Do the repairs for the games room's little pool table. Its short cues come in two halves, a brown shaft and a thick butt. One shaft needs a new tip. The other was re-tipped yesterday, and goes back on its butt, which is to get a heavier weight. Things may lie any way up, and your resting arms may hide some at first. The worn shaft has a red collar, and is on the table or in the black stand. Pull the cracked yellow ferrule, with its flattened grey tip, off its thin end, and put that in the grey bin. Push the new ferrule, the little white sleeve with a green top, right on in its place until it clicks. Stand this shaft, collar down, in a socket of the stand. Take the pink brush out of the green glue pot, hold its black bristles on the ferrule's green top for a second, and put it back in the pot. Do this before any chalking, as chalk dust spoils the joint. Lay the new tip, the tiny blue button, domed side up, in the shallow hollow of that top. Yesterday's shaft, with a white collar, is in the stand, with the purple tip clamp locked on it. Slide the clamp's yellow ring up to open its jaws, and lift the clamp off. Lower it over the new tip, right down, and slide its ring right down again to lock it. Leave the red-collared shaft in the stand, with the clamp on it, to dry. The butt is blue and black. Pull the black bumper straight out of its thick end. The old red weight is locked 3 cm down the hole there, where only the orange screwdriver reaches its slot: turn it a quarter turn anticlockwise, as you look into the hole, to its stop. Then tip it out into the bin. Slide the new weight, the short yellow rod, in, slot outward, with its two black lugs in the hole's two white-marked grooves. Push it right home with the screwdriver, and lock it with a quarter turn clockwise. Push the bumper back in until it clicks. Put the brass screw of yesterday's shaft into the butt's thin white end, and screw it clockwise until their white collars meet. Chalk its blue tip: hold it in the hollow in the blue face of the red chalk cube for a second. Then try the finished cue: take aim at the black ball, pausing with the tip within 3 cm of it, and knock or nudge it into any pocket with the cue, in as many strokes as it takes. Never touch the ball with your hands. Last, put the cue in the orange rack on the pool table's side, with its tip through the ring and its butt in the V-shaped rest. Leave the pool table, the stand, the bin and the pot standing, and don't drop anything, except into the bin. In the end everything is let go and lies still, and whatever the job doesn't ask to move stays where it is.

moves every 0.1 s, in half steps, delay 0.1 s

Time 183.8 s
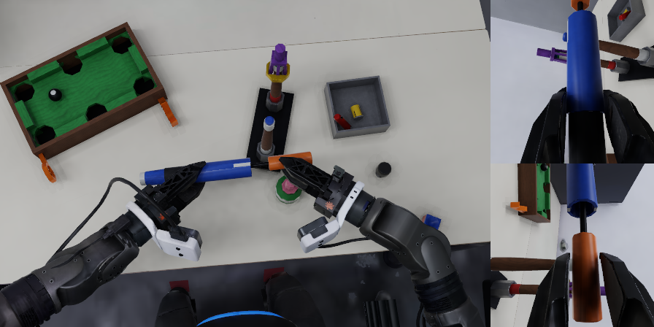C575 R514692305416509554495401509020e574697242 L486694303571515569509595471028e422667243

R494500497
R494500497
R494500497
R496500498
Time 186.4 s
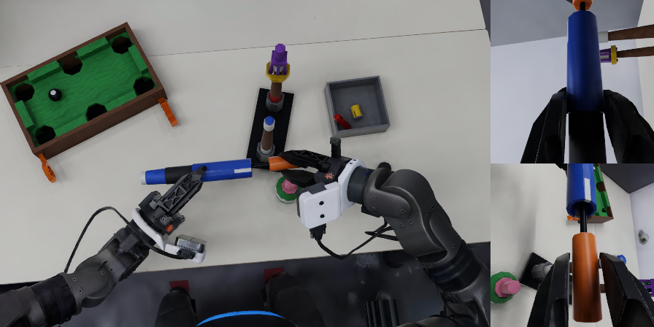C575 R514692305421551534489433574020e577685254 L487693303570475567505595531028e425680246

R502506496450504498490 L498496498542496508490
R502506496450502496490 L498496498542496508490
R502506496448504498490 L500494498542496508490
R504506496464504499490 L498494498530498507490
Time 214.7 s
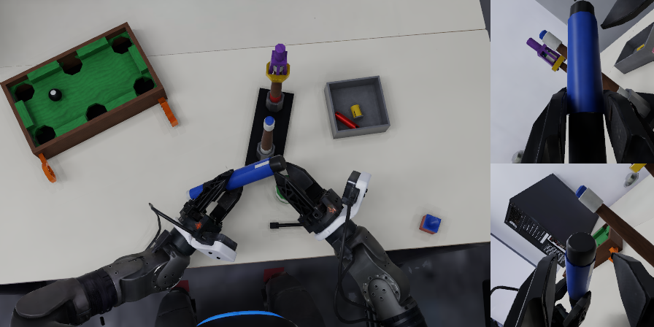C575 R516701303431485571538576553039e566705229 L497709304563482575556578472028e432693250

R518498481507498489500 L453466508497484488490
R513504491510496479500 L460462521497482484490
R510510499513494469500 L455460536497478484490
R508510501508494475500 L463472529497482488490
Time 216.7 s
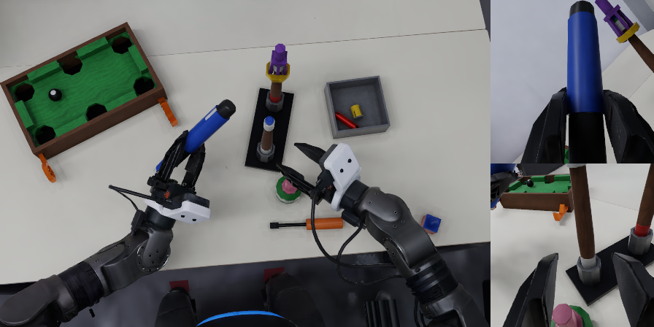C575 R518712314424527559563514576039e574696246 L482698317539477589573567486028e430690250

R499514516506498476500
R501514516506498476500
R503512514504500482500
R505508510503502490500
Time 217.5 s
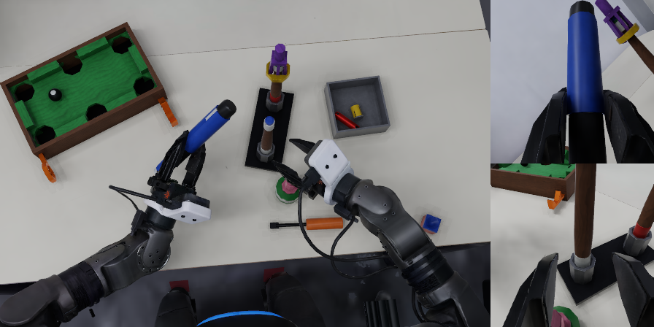C575 R516715316426534558562503578039e574695249 L482698317539477589573567485028e430690250

R507500507
R505498506
R504498504
hold
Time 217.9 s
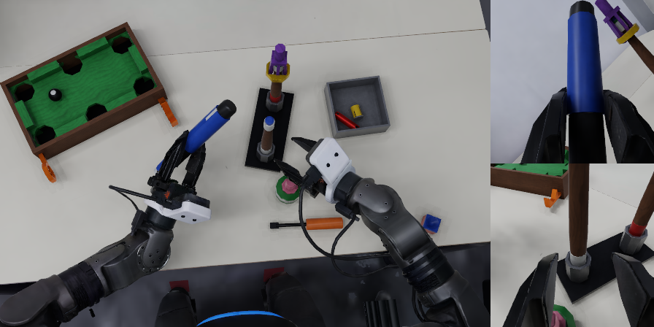C575 R517715317427535558563502578039e573695250 L482698317539477589573567485028e430690250

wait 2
R485502507502502498500
R469504513502502496500
R460510517
R467516515
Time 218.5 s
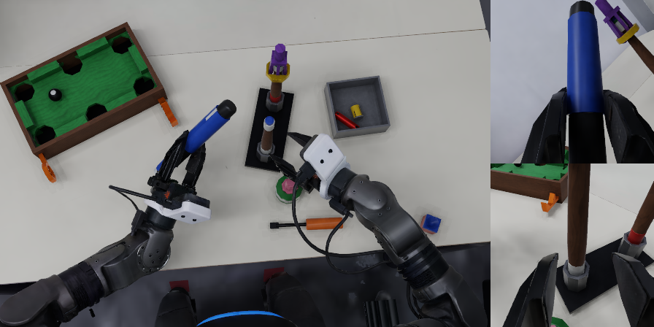C575 R513714319427534560563500577039e571696252 L482698317539477589573567485028e430690250

R473522516
R475520516
R481514508498498498461
R490510503498498498461
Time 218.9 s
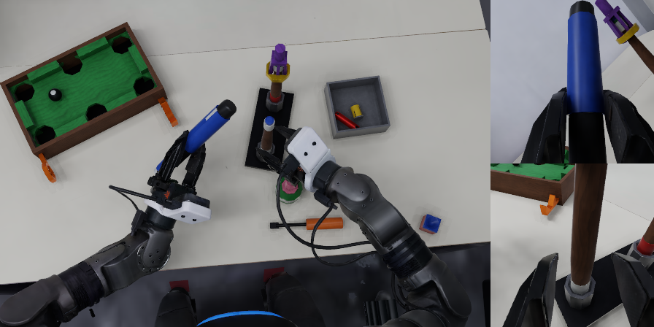C575 R509717322428535560564500577024e568698256 L482698317539477589573567485028e430690250

R494506497498500500476
R496504498498500500482
R496504498498500500482
R496504498498500500482
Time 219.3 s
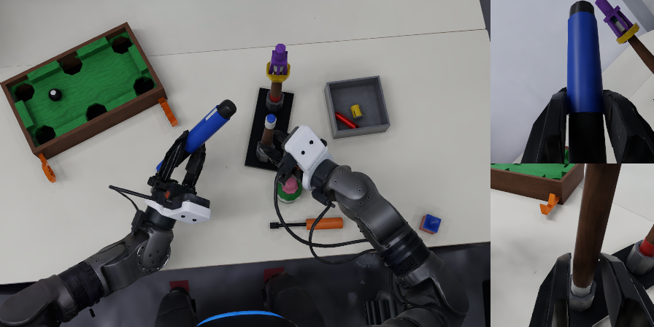C575 R509717322428536559563499577018e568698257 L482698317539477589573567485028e430690250

R496492498 L513476507495500494490
R498478498 L529450513487500489490
R498468498 L539434517481500484490
R496466500 L529456511485500489490
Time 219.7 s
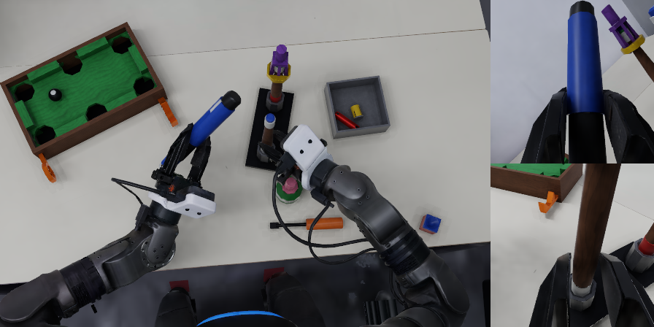C575 R510717322430539559564500576018e568697257 L486691319538479590577561482028e431688253

R492456501505498506490 L527458512483500488490
R492450501505498506490 L531450515481500488490
R494448499504498504490 L541436518479500484490
R498462502 L527460512483500488490
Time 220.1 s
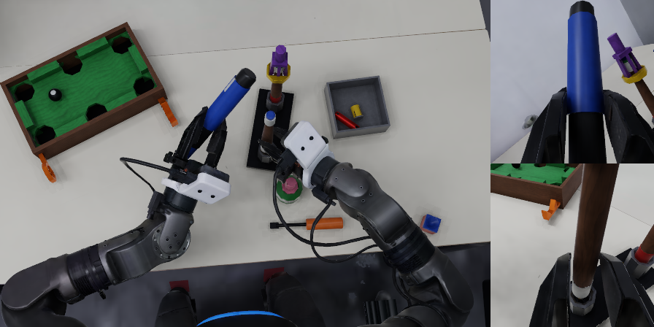C575 R509710322429538559564500577018e569696258 L493681321537485592581553476028e434686259

R498464500 L527462516481498486490
R498460500504498502490 L528452521479498484490
R498454500506496503490 L538438523477498482490
R498460496514486499490 L534446529471496481490
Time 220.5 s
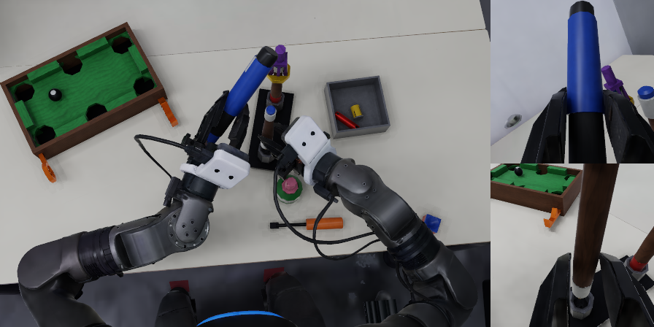C575 R509705322428537559563499577018e570693260 L500671323538491592585542469028e441683267

R501468494522478498490 L535448531468496479490e566476550
R500474496522478498490 L524464528471496481490e553482535
R501478494526476496490 L524466530470494479490
R503478490531472495490 L527460534468494477490
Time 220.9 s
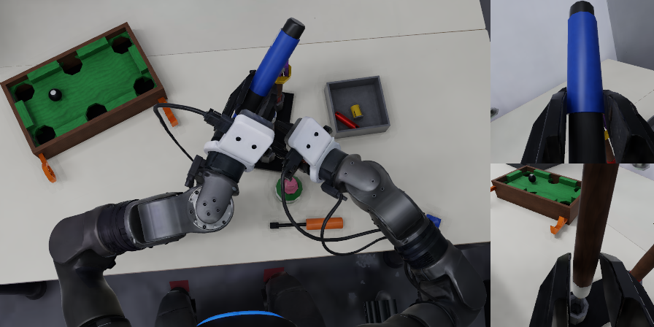C575 R509702321422533553553490584018e572691259 L507663327537503593589526464028e452678275

R503476486537470493490 L541462534462496471490
R503476484537468491490 L533474535460494470490
R504476480539468491490 L533490533460496470490
R506476476541470491490 L531496533460498470490
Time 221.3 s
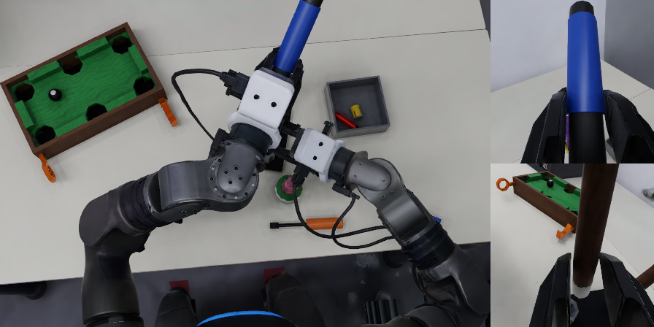C575 R509699318414527544536470588018e573691258 L516657331539516591592502460028e462672279

R506478474541472491490 L529506531463498469490
R506474474543472490490 L530512527463498469490
R508474473543474490490 L528524524463498469490
R511476471543476490490 L528532522463500469490
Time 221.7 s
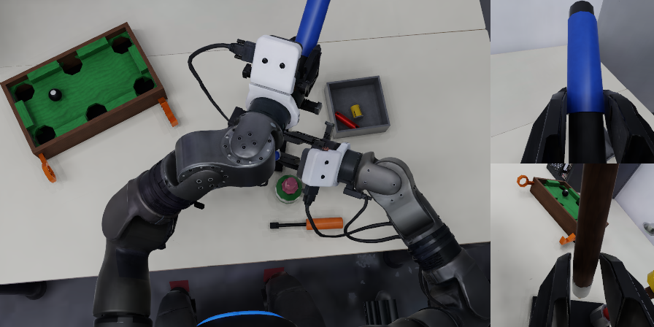C575 R510696313409523535519448583018e574690256 L522659335542529586590477464028e469670280

R511476469545478488490 L524544522463500469490
R511476467545480486490 L522552520465500469490
R511478467546484484490 L519568518465500469490
R509478465544486484490 L517576515466500471490
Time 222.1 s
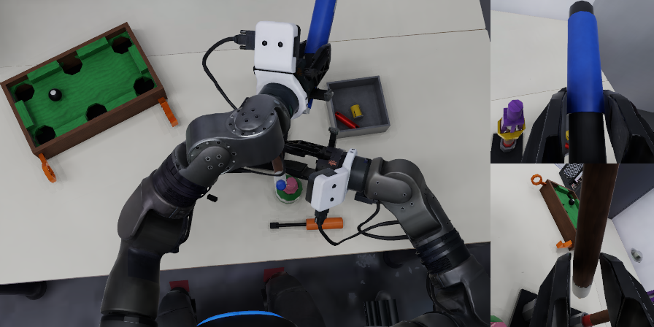C575 R511693308407523530505428570018e576689254 L526669339548539578584453472028e472672279

R504480474531490489490 L511548509478500480490e515526493
R504482478529492488490 L511546507481502482490e515526493
R506484480527494488490e505498486 L507550509483502483490
R508486479527494488490 L503560510481500484490
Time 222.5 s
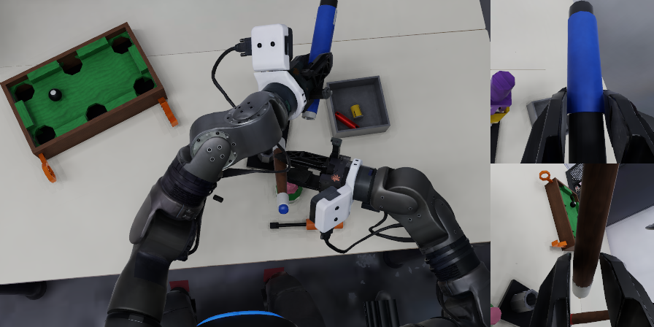C575 R512692303408525529495417556018e578688251 L527680340554545572576438481028e474677278

R505486484519494492490 L508538505489502489490
R506486480523494486490 L510514501496502496490
R508486477532496479490 L508500499
R510486473539498471490 L506498499
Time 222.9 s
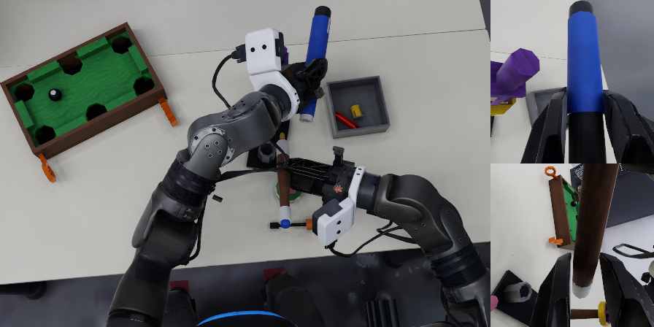C575 R513690300409529531487411544018e579686249 L527685341555546569573434486028e474680277

R508484477537498471490 L506496499
R505486484526500480490 L506496499
R507488489522502480490 L506496499
R509490489524502474490 L506496499
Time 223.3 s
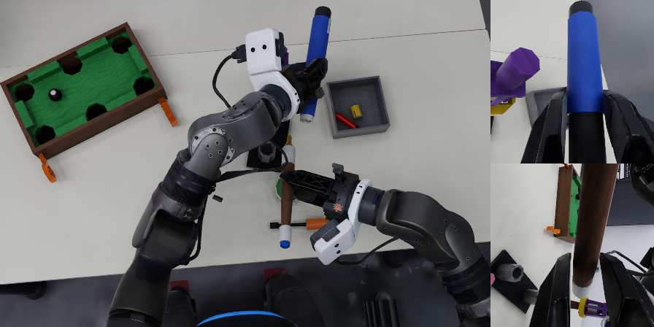C575 R515689297414536536474408528018e581683245 L528685341556546569573434485028e475680277

R507492493520502476490 L504496498
R508492495520502474490 L502496498
R510496497523504468490
R512496499526504460490
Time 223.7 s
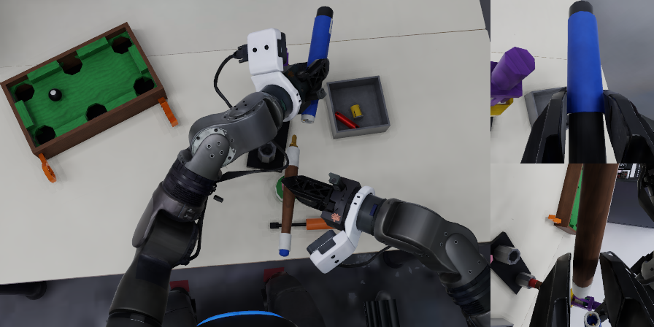C575 R515687295421544542458410516018e582679244 L528685341556546569574434485028e475680277

R512496503524504458490
R510498503514504473490
R508500503507502489490
R506502503
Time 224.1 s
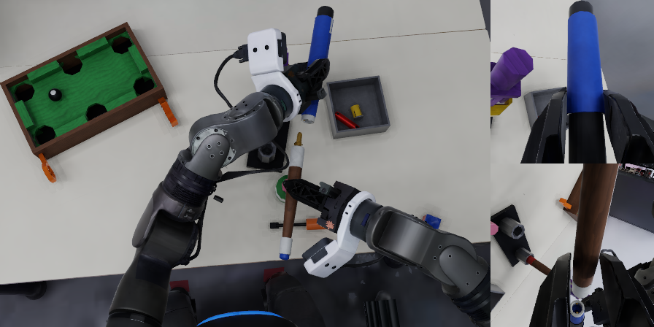C575 R516686295429552548444418506018e583675245 L528685340556546569574434484028e475680277

R506502504
R504502504
R504502502
R504504502
R504504502
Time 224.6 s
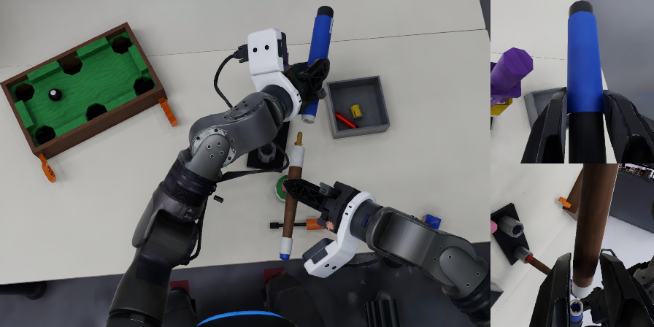C575 R516687295430552548443418506018e583675245 L528685340556546569574434484028e475680277

hold
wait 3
R504500504500502500490
R505500510
R507500515502504500490
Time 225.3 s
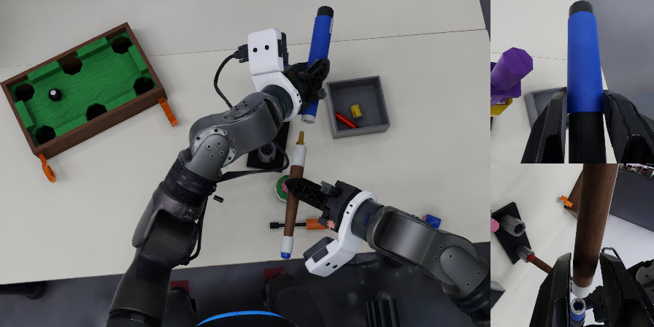C575 R517687296430553549443418507018e583675245 L528685340556546569574434484028e475680277

R507498517
R505498512502504500490
R501498508
R500498504
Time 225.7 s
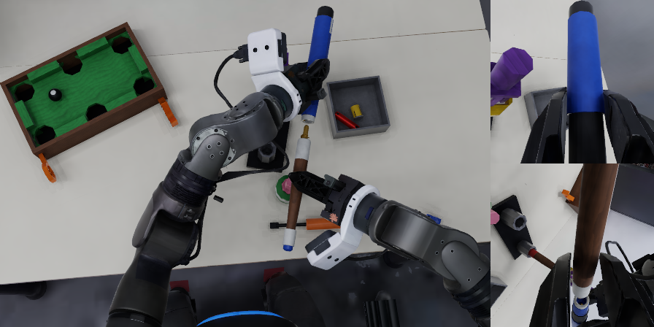C575 R518687298432552551443418508018e583675245 L528685340556546569574434484028e475680277

R498496502
R498496500
R498496500
hold
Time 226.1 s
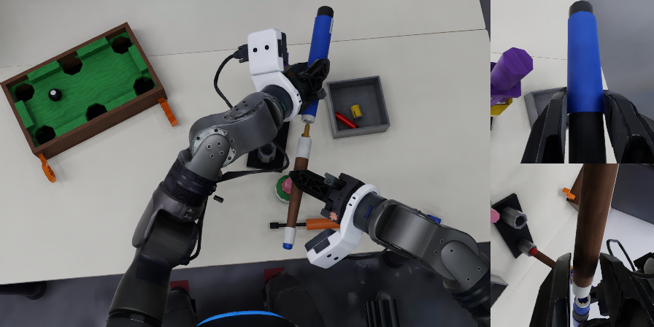C575 R518687299432553551443418508018e583675245 L528685340556546569574434484028e475680277

hold
hold
R498496500
R498496500502500500490
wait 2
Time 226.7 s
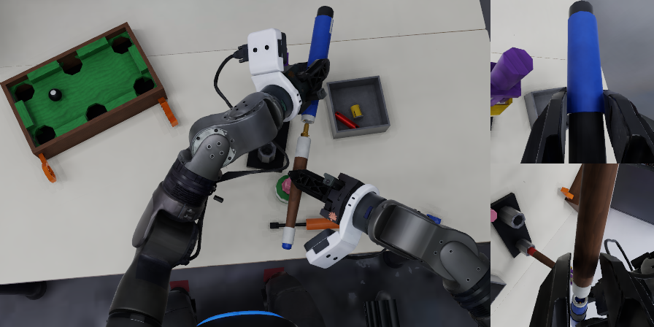C575 R518686298432552551443418507018e583675245 L528685340556546569574434484028e475680277

hold
hold
R501502508
R503500516
R504502518
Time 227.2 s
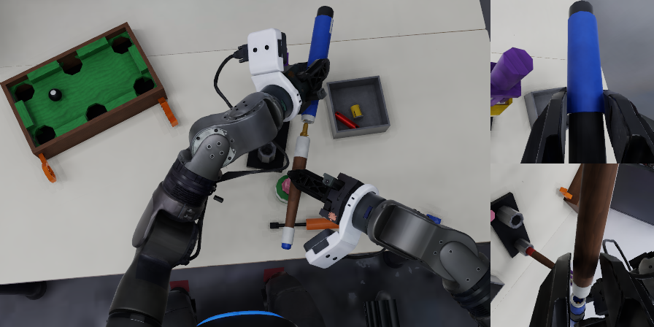C575 R518686299431551552444418506018e583674246 L528685340556546569574434484028e475680277

R506504519
R505504514
R505504514
R505504514
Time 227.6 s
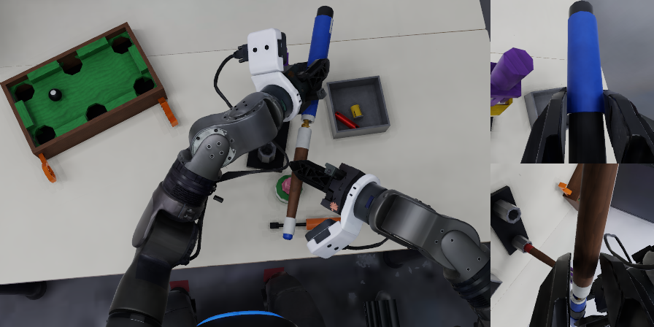C575 R518686302431551551444418507018e583674248 L528685340556546569574434484028e475680277

R505502514
R503502510
R502500504
hold
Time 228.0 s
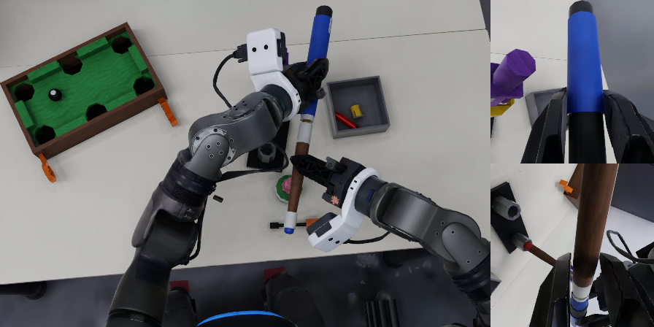C575 R519686304431551551444418507018e582673249 L528685341555546570574435485028e474680277

hold
hold
hold
hold
hold
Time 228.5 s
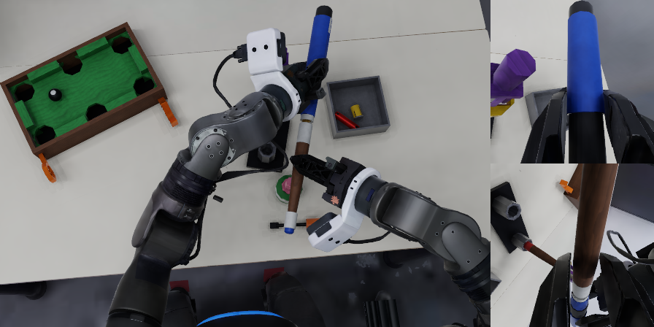C575 R519686304431552551443418507018e582675248 L528685341555546569574434484028e474680277

R500500502503500514490 L502500500499500492490
R500498502506498529490 L502500500497500486490
R500498502509498539490 L502498500498500482490
R500494502511498539490 L502494498498502480490
R500494500511498541490 L504494498498502480490
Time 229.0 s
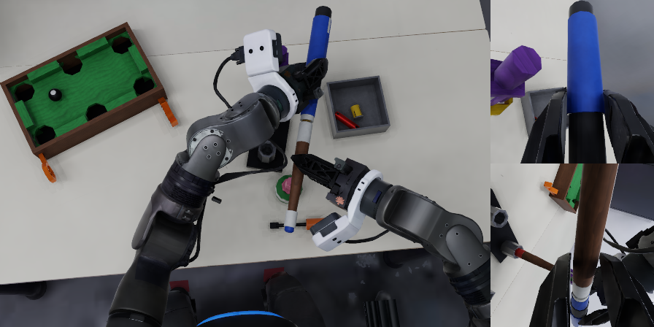C575 R519686304422535552462408504018e581681246 L528685341558543569569429486028e474682277

R500494500511498541490 L504496498498502478490
R500496500511498541490 L502496498496502480490
R500496500511498541490 L502498498496502480490
R500498500509500541490 L502500498496502482490
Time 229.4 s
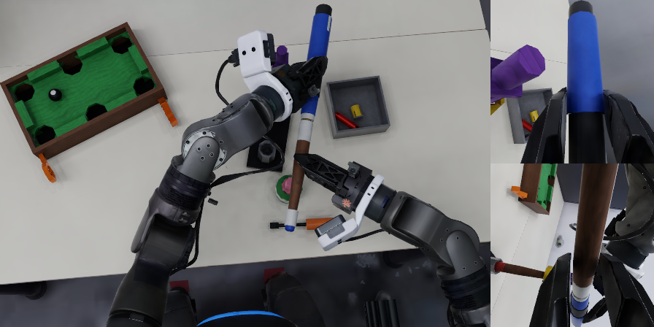C575 R519685305416510553487401498018e578690242 L528684341564536568559421487028e473684276

R500500500507500541490 L502502496496502480490
R500498500509498541490 L502502496496502482490
R498498498508498543490 L502500496496502480490
R500498500508498543490 L502500496496502482490
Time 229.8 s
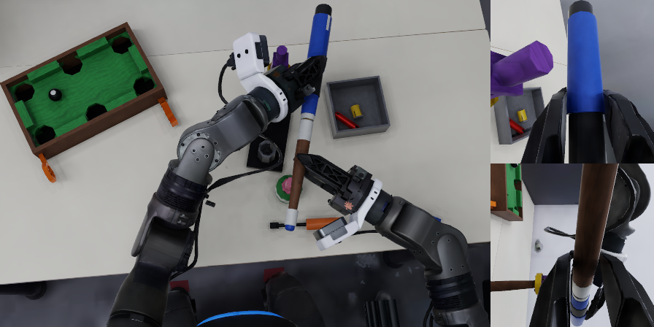C575 R519685305416486552513401493018e573698241 L528684341567530567550414488028e473686275

R500498500506498543490 L502500496496502482490
R500498500506498543490 L502500496496502482490e511516491
R500498500506500543490 L502500496496502480490e513516489
R498500500507498541490 L502500496498502482490
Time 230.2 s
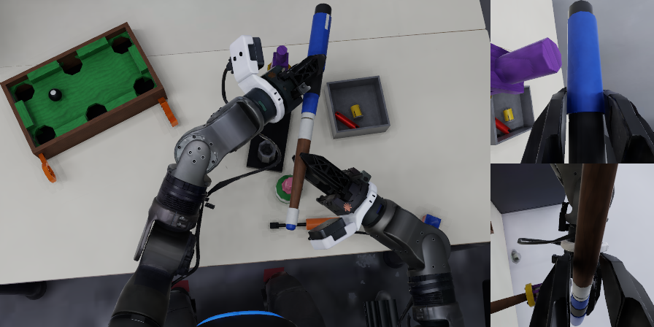C575 R519684305423462550538408489018e567704242 L528684341570524567539408491028e474688274

R498500500507498541490 L502500496498504482490
R498500498506498543490 L502500496498504482490
R500500498506498543490 L504502496496504482490
R500500498506498543490 L504504496496502482490
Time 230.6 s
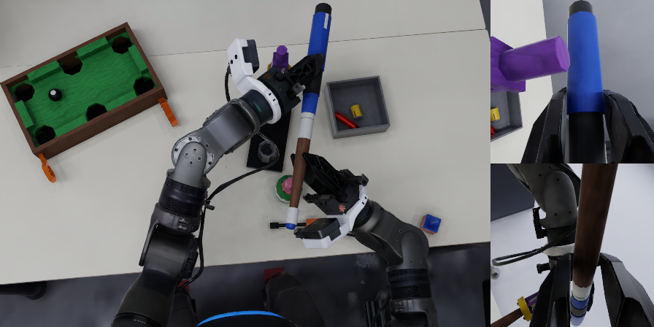C575 R519684305435441547561422486018e560708244 L528683341573517566529405492028e475690273

R500502500506498543490 L502502496496502482490
R498502500504500528490 L504504494497502488514
R496502498501500512490 L504502494499504494505
R496500498 L504502494
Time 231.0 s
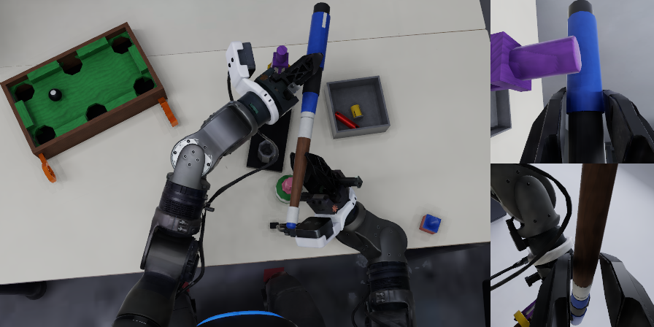C575 R520684306447430547573433483018e556710246 L528683341574512566522403493036e475691272

R493496491 L504504496
R491496491 L502502496
R491496491 L502502496
R491496491 L502502496
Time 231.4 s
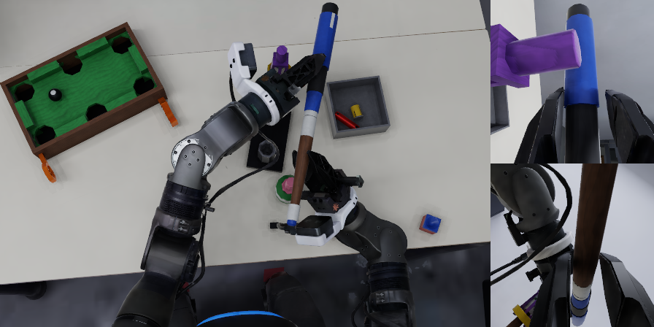C575 R520684306447429547573434483018e556710246 L528683341575512565521403493033e475691272

R493492491501490488490 L494496497500498504500
R495486488500484472490 L486488495501498508500
R497482486499478464490 L480480494501496512500
R501480486499480464490 L480478494501496512500
